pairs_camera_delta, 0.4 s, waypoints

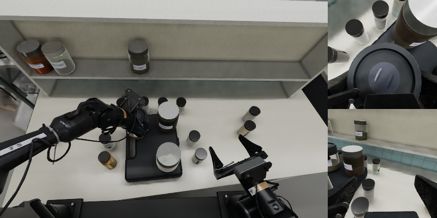R 202 116 524, -33 -70 63, 93 -35 11, 100. L -102 45 615, 25 16 95, 78 55 -30, 86. Camera 694, 3 -51 -86

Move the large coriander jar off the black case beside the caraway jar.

R: position x=+0 y=+0 z=+0 | L: position x=+4 y=-21 z=-25 rotation rx=+2.3 ry=+1.3 rz=-0.7 grip=-41
